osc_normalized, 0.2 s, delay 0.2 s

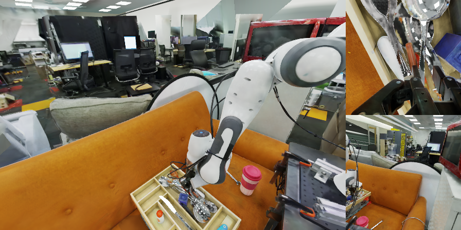R 537 212 215, 4 13 -99, 52 84 14, 24. Camera 324 594 907, 55 -68 -50, -79 -61 -3

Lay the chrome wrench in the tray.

[-0.020, -0.091, 0.158, -0.011, 0.007, 0.014, 0.45]
